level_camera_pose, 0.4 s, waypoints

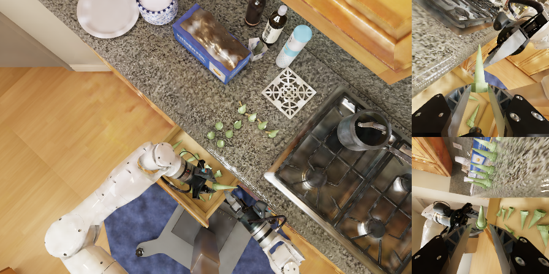R 82 893 -91, -65 25 72, 31 95 -5, 39. L 35 914 -63, 64 67 -37, -15 -37 -92, 30. Camera 952, 0 99 14, 100 0 0
R521723227435525572531595495039 L509729234564567463485463408030

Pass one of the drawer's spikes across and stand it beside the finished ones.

R516725233435525572531595495025 L509729234564567463485463408000
